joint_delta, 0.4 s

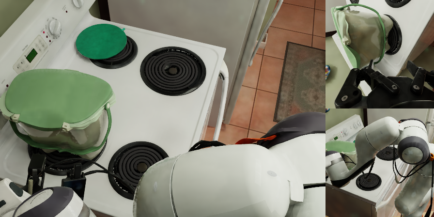R joints 32 -6 39 -131 -62 124 39, 328 460 168, 79 -5 -61, -56 33 -76, 89. Camera -76 288 911, 56 -18 -81, -29 -96 2

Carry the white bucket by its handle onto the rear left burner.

R493498506502508502490501
